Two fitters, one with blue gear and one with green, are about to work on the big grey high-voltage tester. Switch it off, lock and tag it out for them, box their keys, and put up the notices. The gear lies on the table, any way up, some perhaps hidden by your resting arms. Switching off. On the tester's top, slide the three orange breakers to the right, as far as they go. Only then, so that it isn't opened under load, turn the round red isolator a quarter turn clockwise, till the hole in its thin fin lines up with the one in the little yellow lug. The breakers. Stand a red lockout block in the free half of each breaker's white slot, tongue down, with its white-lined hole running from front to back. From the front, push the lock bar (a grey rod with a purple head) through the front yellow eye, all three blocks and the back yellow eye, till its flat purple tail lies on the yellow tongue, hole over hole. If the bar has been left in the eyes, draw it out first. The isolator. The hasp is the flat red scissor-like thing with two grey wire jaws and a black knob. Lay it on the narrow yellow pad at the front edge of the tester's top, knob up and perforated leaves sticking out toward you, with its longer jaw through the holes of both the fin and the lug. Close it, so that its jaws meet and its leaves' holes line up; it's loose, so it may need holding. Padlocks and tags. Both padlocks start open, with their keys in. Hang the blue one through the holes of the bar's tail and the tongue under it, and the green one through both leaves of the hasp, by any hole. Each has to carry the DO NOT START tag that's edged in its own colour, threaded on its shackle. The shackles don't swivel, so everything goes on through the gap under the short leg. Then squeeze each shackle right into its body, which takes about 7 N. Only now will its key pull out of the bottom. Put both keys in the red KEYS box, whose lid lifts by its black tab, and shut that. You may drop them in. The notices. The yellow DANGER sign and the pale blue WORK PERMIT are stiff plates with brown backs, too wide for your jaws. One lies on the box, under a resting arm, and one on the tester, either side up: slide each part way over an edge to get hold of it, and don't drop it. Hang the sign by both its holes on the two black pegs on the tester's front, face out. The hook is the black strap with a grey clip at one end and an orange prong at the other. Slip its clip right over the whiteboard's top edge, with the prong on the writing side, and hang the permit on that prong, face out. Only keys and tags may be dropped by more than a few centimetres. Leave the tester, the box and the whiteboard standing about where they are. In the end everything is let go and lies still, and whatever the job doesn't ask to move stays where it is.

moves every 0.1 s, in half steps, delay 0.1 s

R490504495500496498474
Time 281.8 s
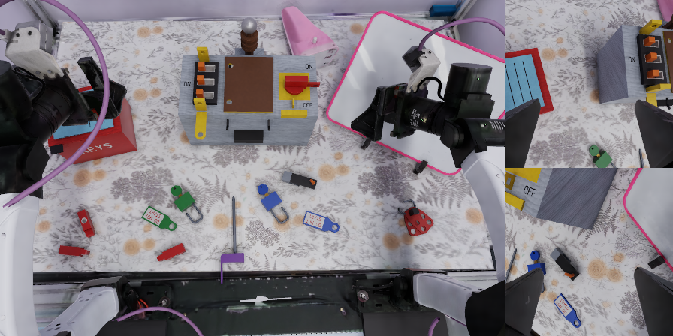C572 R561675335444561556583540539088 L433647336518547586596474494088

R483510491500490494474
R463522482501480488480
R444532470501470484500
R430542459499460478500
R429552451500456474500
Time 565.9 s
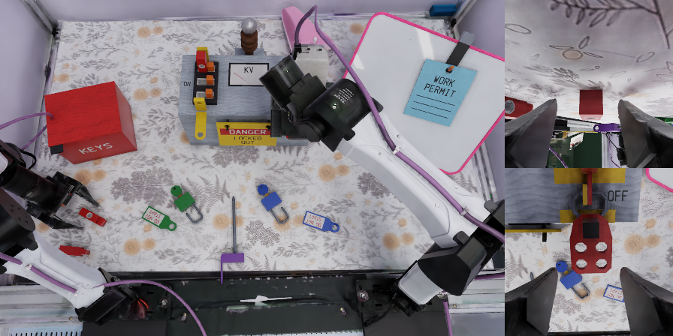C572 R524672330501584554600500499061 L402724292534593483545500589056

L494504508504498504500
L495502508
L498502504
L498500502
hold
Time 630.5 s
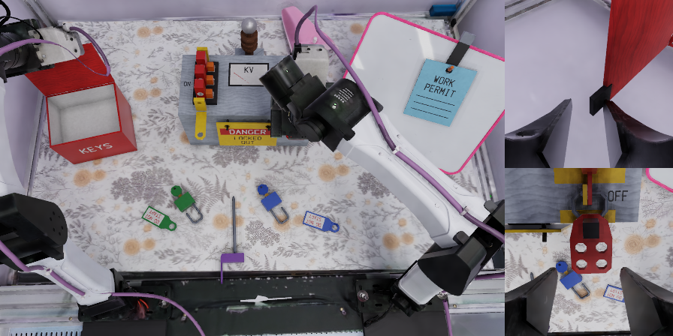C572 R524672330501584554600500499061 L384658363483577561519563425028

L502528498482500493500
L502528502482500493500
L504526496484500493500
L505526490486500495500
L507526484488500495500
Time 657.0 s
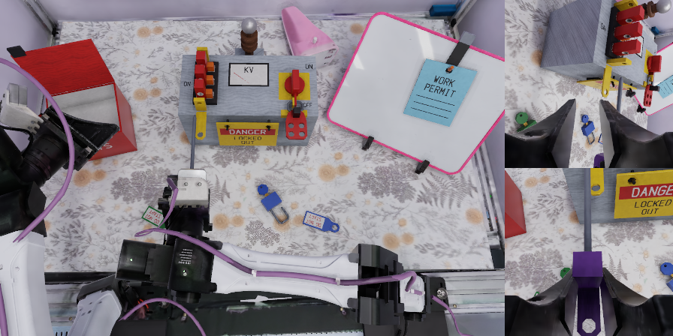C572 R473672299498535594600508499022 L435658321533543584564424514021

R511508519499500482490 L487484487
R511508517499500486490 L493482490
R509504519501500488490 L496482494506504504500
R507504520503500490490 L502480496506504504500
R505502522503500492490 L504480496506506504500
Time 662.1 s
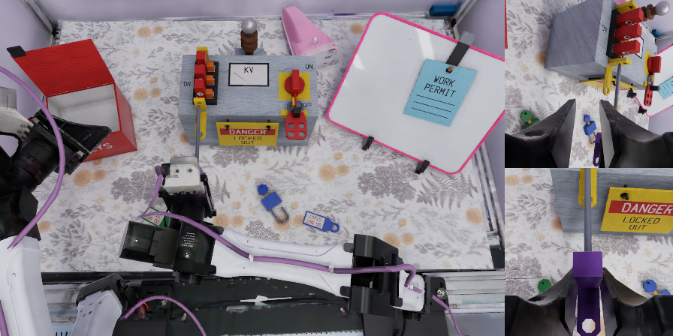C572 R475675306501532595600494501022 L433656319532543584565425513021

R496484530501506514490
R496484528501506514490
R496484528501506514490
R496484528501506514490
R496484528501506514490
R496484528501506514490
R496484528501506514490
R496484528501506514490
R496484528501506514490
R496484528501506514490
R496484528501506514490
R496484528501506514490
R496484526501506514490
R496484524501504514490
R497484520501504514490
R497484518501504514490
R497484516499506514490
R497484514499506512490
R495484510499504512490
R497486508499504510490
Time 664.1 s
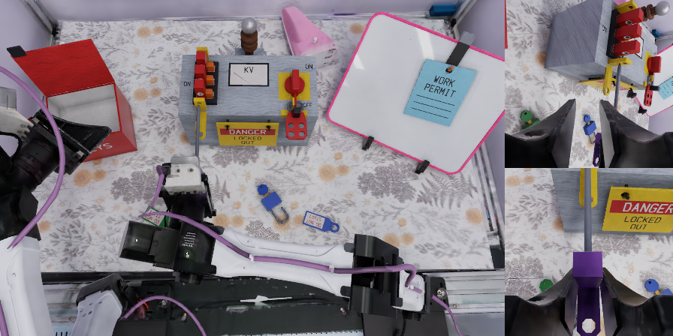C572 R475675306500532595600496501022 L433656319532543584565425513021

R500488506501504508490
R500488504501504508490
R500488502502504506490
R500488498500504506490
R500488496
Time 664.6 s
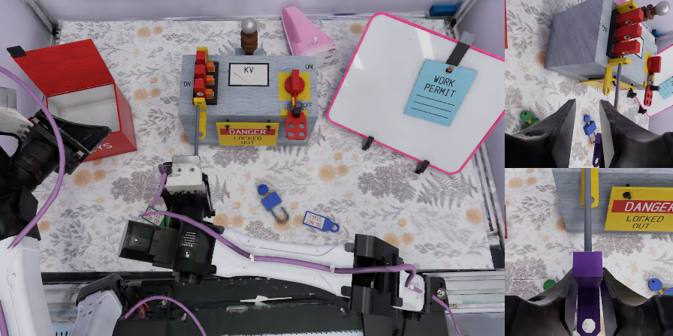C572 R474675306500533595600499500022 L433656319532543584565425513021

R502490494
R502498494
R505504492
R503504492
R502504494
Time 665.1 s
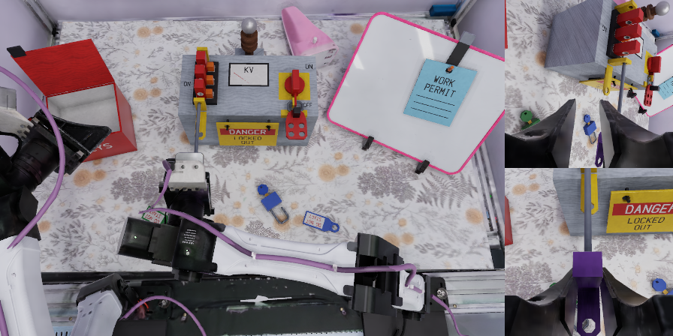C572 R474673306501532595600503498022 L433656319532543584565425513021

R502504494
R500504496
R500504498
R500504500
R500504502
hold
R498504500
R498504502
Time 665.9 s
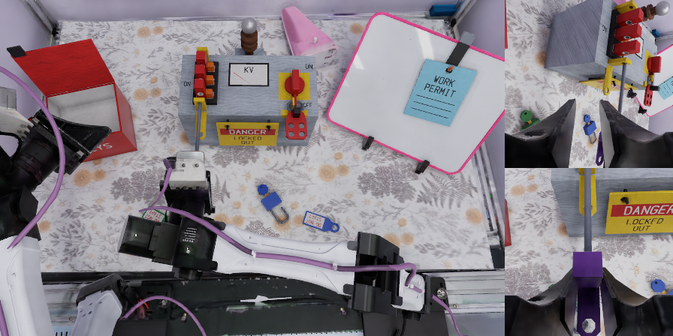C572 R475673307501532595600502498022 L433656319532543584565425513021

R498504504
R498504506
R499504508
R499504510
R499504512
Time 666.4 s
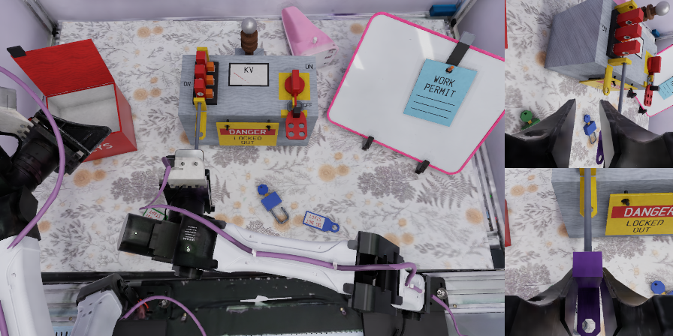C572 R475673308501533595600502498022 L433656319532543584565425513021

R499504512
R499504508
R500504504
hold
R500504498
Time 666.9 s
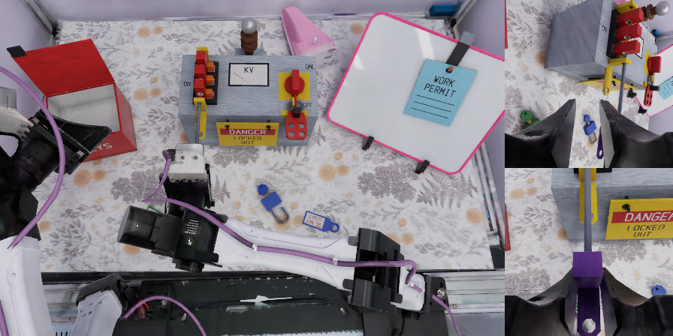C572 R474673310502533595600502498022 L433656319532543584565425513021

R500504496
R500504496
R500504496
R500502496
R500500496
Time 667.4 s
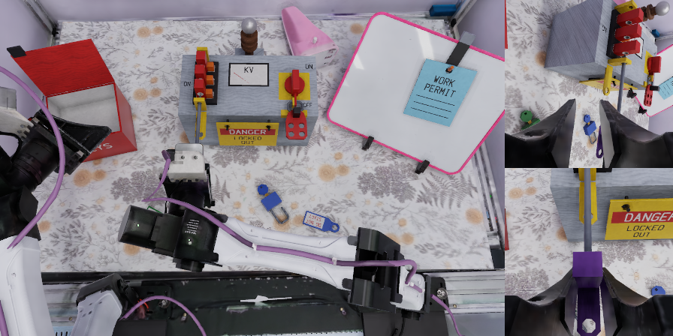C572 R475673310502532595600501498022 L433656319532543584565425513021

R500500496
R500500496
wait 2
R501500510
R501498522
R500498532
R497498542
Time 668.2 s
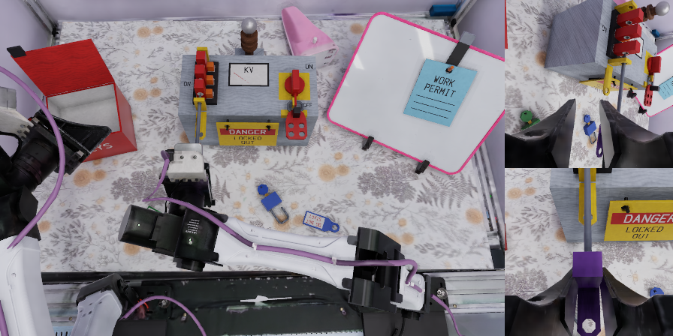C572 R475673312502532595600500498022 L433656319532543585565425513021

R497498546
R497498548
R497498546
R497498546
R497496546
